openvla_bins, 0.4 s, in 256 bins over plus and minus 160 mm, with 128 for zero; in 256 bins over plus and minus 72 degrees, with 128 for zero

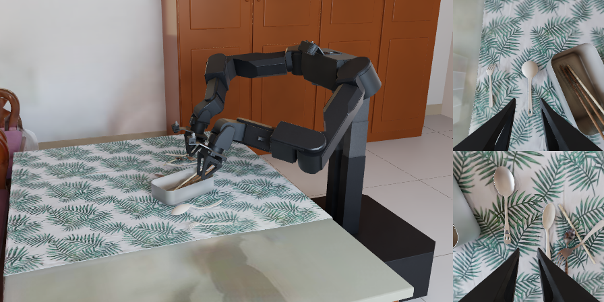R -145 5 2042, -31 91 27, -36 -37 86, 30. L -81 77 1696, -45 89 9, -37 -28 88, 40. Camera 782, 0 -94 -34

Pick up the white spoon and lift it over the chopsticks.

136 113 162 125 126 124 74 128 128 128 128 128 128 104
